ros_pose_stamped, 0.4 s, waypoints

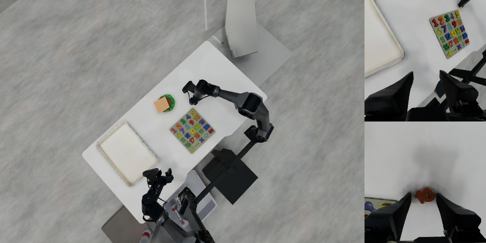R 426 -176 17, 0 0 -100, 14 -99 0, 55. L 215 278 124, 18 -43 -88, -39 -85 34, 60. Camera 290 79 943, 9 -8 -99, -66 -75 0
right_pose: {position: {x: 0.4256, y: -0.1755, z: 0.0174}, orientation: {x: -0.998, y: -0.068, z: 0.001, w: 0.002}}
right_gripper: {position: 0.0551}
left_pose: {position: {x: 0.2145, y: 0.2781, z: 0.1243}, orientation: {x: 0.954, y: -0.179, z: 0.130, w: 0.202}}
left_gripper: {position: 0.0595}

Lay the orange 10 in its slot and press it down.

right_pose: {position: {x: 0.4253, y: -0.1759, z: 0.0173}, orientation: {x: -0.998, y: -0.068, z: 0.001, w: 0.002}}
right_gripper: {position: 0.0429}
left_pose: {position: {x: 0.2145, y: 0.2781, z: 0.1244}, orientation: {x: 0.954, y: -0.179, z: 0.130, w: 0.202}}
left_gripper: {position: 0.0603}
